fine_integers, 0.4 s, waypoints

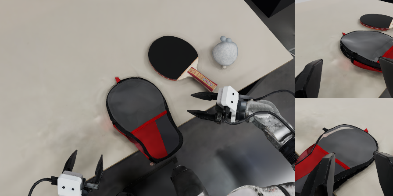R 245 -224 145, 71 65 -26, 68 -74 -1, 38. L 272 70 145, 70 -67 -27, -69 -72 0, 59. Camera 110 3 844, 29 -18 -94, -54 -84 0
24506,-22443,14491,-20456,-7894,-15596,3846,27179,7045,14539,20357,-8159,15483,5947

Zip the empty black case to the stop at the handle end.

done
